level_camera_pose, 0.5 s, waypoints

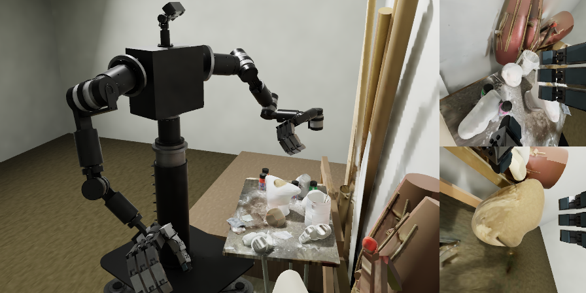R -134 800 1031, 58 77 -28, 52 -8 85, 114, tips -112 -40 144, -161 -173 131, -137 -196 130, -110 -215 123. L 350 670 1787, 37 88 -30, -10 -28 -95, 61, tips -112 59 136, -121 129 137, -96 147 135, -72 166 128. Base. Head 28 52. Camera 895, 0 34 94, 100 0 0
R467700508558577472552492585114t500500500i500500500m500500500r500500500 L587668697537588470490472405061t500500500i500500500m500500500r500500500 B500500500 E500500

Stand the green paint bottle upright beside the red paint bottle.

R466700508558577472552492585114m501501500 L591672695537588470490472405059i501499500 B500500502 E499500
